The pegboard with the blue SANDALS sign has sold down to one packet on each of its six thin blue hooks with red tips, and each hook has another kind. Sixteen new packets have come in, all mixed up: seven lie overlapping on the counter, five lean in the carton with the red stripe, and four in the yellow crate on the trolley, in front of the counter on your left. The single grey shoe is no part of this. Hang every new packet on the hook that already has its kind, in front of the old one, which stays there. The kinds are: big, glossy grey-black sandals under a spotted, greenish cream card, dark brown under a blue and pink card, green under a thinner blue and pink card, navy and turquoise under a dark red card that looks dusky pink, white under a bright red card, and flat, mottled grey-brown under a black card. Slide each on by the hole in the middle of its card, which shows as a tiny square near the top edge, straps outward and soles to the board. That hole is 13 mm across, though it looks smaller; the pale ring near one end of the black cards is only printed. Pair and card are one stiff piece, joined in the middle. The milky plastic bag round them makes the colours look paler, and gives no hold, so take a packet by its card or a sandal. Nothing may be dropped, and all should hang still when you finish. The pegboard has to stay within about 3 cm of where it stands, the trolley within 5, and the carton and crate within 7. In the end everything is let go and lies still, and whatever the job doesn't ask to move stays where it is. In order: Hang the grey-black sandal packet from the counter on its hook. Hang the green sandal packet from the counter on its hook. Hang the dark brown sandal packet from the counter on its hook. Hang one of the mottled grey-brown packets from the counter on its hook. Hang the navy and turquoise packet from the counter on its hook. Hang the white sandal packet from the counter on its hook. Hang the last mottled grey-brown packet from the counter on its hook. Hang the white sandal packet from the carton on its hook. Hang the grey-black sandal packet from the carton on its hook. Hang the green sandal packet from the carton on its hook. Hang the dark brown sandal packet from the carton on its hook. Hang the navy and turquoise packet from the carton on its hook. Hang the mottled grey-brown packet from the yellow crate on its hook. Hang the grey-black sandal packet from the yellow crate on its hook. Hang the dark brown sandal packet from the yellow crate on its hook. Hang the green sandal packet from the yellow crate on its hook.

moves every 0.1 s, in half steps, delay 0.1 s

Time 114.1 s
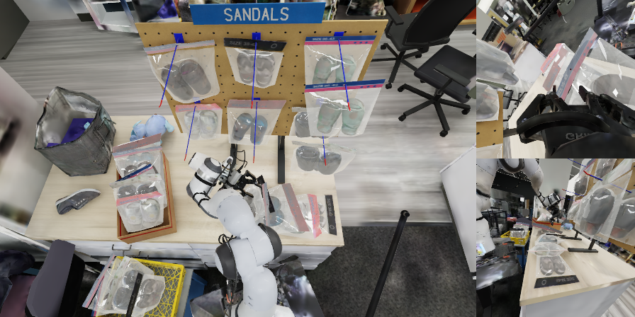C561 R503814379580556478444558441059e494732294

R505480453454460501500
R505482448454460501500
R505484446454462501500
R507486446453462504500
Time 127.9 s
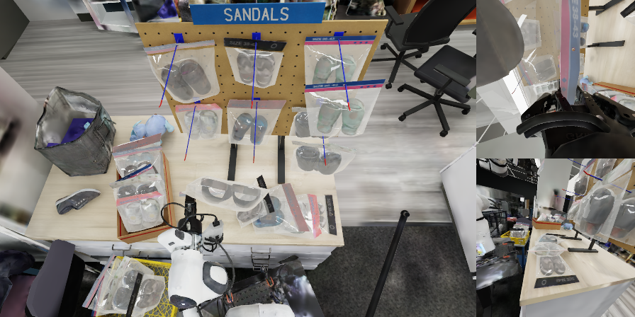C561 R447716343494518598483597481039e496746183

R481424512526494551490
R483426511524494551490
R484426511524494551490
R486426510522492552490
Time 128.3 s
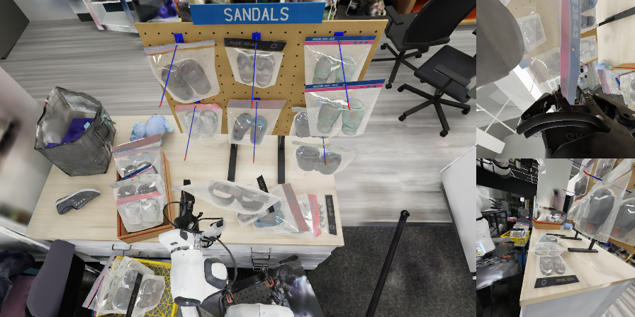C561 R444707345488505599459591491039e490745184

R488426510522492552490
R490430509520492552490
R492432509518492553490
R494436508516494554490
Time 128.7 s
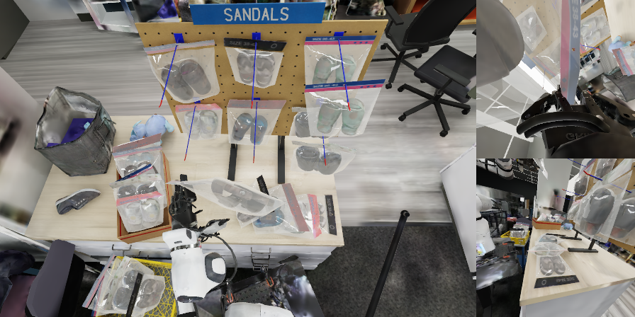C561 R441699346484493598437577496039e484744187

R496438507514494554490
R498442507514494552490
R500444506514492552490
R502446506512492553490
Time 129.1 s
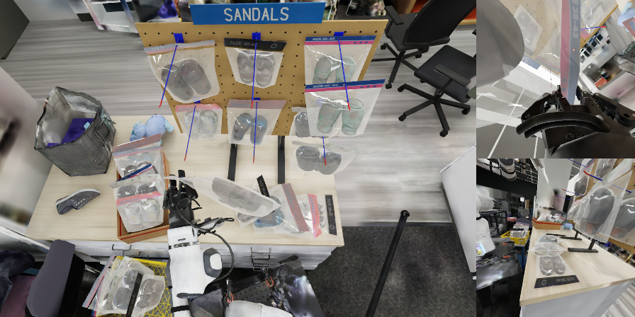C561 R440693348484483597417555496039e478743190

R502450508510492553490
R505452509508494554490
R505454509508494554490
R507456508508494554490
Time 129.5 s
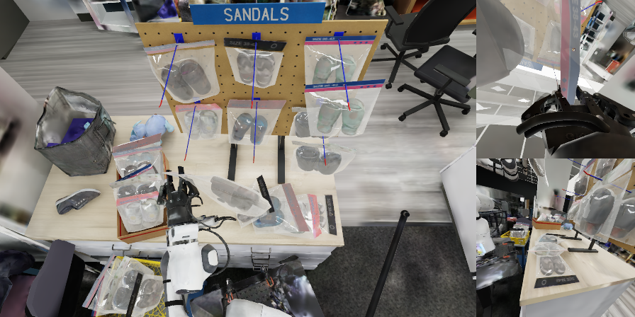C561 R439690350485478597406534493039e474742193

R509458508506494555490
R511460509506494555490
R512462511504494555490
R511466507505496538490
